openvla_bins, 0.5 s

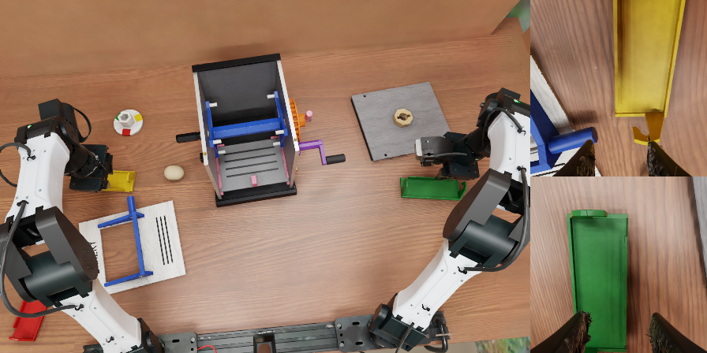R 412 -17 921, -16 35 92, 6 -93 36, 33. L -372 6 912, 6 30 95, 4 -95 30, 32. Camera 947, -1 -34 -94

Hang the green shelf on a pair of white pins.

128 128 128 127 127 128 93 127 128 128 128 127 128 91
